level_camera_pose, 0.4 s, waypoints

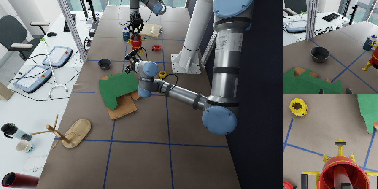R -42 709 1113, 2 100 -2, -97 1 -24, 33. L -81 711 750, -44 57 69, 74 -21 64, 40. Camera 1008, 1 82 57, 100 -1 0
R490677528502600498403501476033 L480678438456557569574479564040

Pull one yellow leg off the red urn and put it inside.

R486636527505599491401504491000 L488669480448524582583494555040
